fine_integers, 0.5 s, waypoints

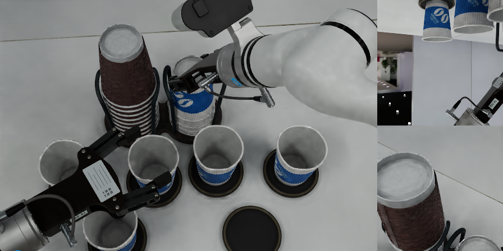R 533 15 160, 51 35 -79, 57 -82 0, 55. L 354 88 250, 47 -88 0, 88 47 0, 63. Camera 110 57 782, 47 -4 -88, -8 -100 0
53329,1522,15988,-26734,-8364,-9221,5509,35388,8779,24978,8423,13977,-8424,6331

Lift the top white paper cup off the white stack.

51076,1628,25821,-26548,-8281,-9191,5194,35381,8806,24964,8421,13980,-8422,6360
